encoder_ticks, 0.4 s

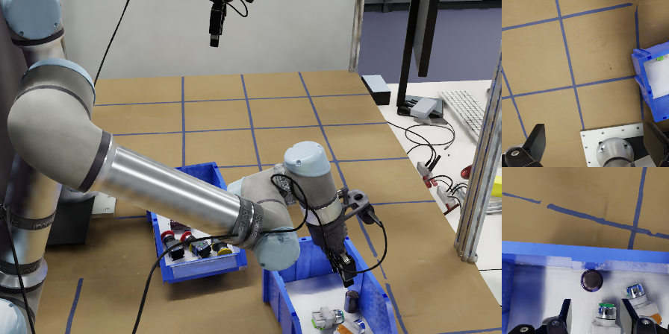R joints 94 -69 101 -140 -90 -10, 652 -191 138, 31 3 -95, 25 -97 5, 48. L joints -70 -84 -79 -113 94 30, 423 408 435, -11 4 -99, -15 -99 -2, 88. Camera 374 -1120 990, 8 85 -53, 100 -9 0
3118,1258,3198,451,1021,1932,48,1257,1093,1152,768,3119,2384,88

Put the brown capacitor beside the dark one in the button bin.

3115,1282,3189,448,1029,1926,48,1257,1093,1152,768,3119,2384,88
